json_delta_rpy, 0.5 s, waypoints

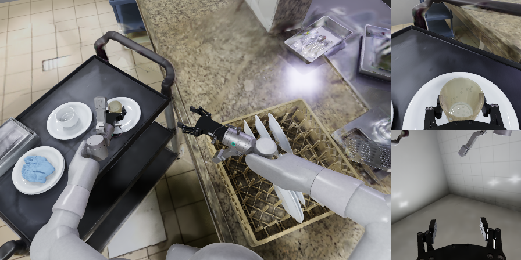R 501 172 364, 30 95 -4, -94 31 15, 70. L 629 541 107, 91 19 -38, 21 -98 2, 58. Camera 92 61 1041, 48 10 -87, 21 -98 0

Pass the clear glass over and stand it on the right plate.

{"right": {"position": {"x": 0.5, "y": -0.3, "z": -0.1}}, "left": {"position": {"x": 0.2, "y": 0.4, "z": -0.5}, "rotation": {"roll": 0.1, "pitch": 0.1, "yaw": 0.0}, "grip": 1.00}}
